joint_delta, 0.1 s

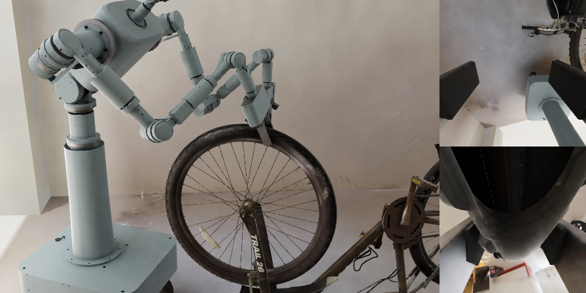R joints -7 109 -139 87 10 -102 58, 572 9 971, 31 22 -92, -2 97 23, 48. L joints -156 -89 102 -113 -7 133 -16, 450 405 887, -1 0 -100, 1 -100 0, 88. Camera 1006 -1674 1570, -32 88 -34, 94 35 0

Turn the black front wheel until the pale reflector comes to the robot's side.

R548482490445568525518498 L500500500500500500500499
